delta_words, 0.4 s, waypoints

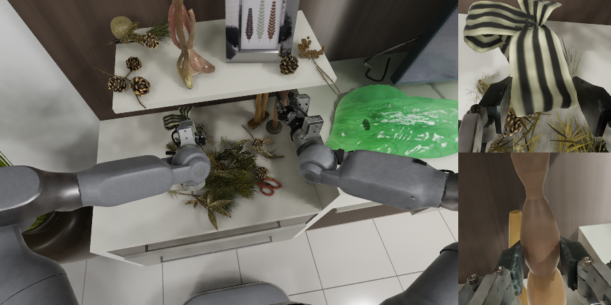R 171 629 570, -17 17 97, 98 0 18, 34. L -142 764 495, -15 64 75, 98 -1 21, 56. Camera 902, 0 88 48, 100 0 0

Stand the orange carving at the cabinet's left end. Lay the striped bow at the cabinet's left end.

R right 10 up 11 near 113 ccw 5 close 34 L left 164 down 5 away 2 cw 7 close 40
